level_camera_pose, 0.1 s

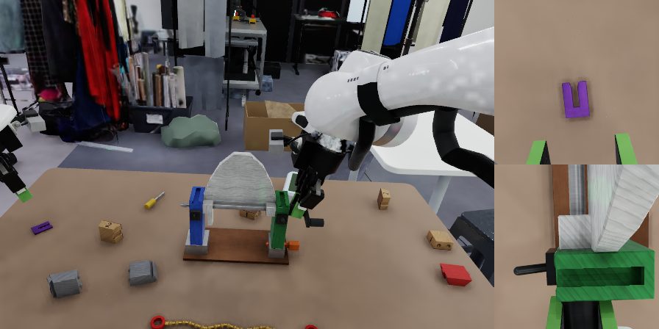R 136 447 614, -26 96 0, 0 0 100, 25. L -483 467 654, 20 96 19, 70 -1 -71, 48. Camera 593, 3 49 87, 100 -6 0
R534612403474596500500500600025 L379617413520596519570499429048

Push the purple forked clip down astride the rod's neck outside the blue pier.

R534612403474596500501500600000 L378620414519596519571499430048
